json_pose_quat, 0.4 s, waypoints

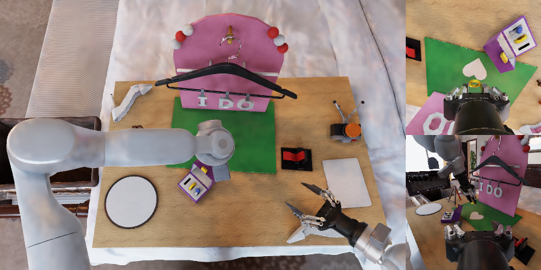R 382 -191 254, 54 76 -35, 82 -58 0, 77. L 536 41 183, 40 -3 -92, -28 95 -15, 31. Camera 167 26 1077, 40 8 -91, 14 -99 -2
{"right": {"position": [0.382, -0.191, 0.254], "rotation": [0.263, -0.730, -0.376, -0.507], "gripper": 0.077}, "left": {"position": [0.536, 0.041, 0.183], "rotation": [0.198, -0.153, 0.967, -0.046], "gripper": 0.031}}

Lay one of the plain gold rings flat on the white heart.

{"right": {"gripper": 0.078}, "left": {"position": [0.554, 0.018, 0.147], "rotation": [0.325, -0.065, 0.943, -0.006], "gripper": 0.020}}
